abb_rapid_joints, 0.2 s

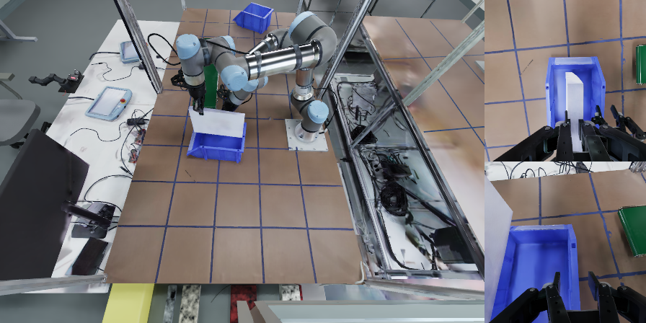R joints 144 -27 27 -107 -116 54, 547 391 170, 50 -4 -87, -8 -100 0, 45. L joints -66 -106 -71 -92 90 30, 615 501 335, 0 0 -100, -8 -100 0, 13. Camera 446 1133 1019, -3 -48 -88, -100 -1 4
T_ROB_R: MoveAbsJ [143.7,-27.1,26.9,-107.2,-116.5,53.9], vmax, fine, tool0;
T_ROB_R: g_MoveTo 44.7;
T_ROB_L: MoveAbsJ [-66.2,-106.3,-71.1,-91.6,89.8,29.6], vmax, fine, tool0;
T_ROB_L: g_MoveTo 12.5;

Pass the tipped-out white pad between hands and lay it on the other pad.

T_ROB_R: MoveAbsJ [141.1,-30.4,29.4,-105.5,-114.0,55.8], vmax, fine, tool0;
T_ROB_R: g_MoveTo 44.9;
T_ROB_L: g_MoveTo 0.3;
